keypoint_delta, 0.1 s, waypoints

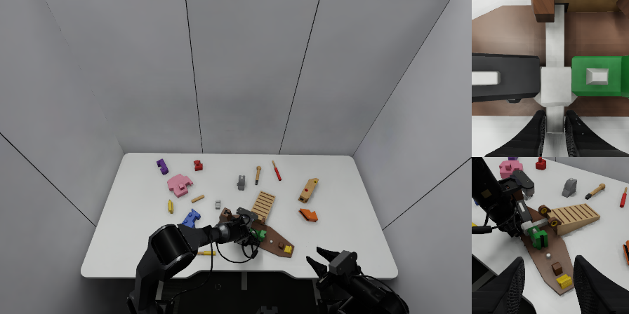R 259 753 236, -55 44 71, 79 0 61, 36. L 50 941 360, 11 96 24, 91 0 -41, 14. Camera 970, 2 77 63, 100 -2 0

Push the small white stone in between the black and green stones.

R499500500505500503498500497 L501500504488500507513500495
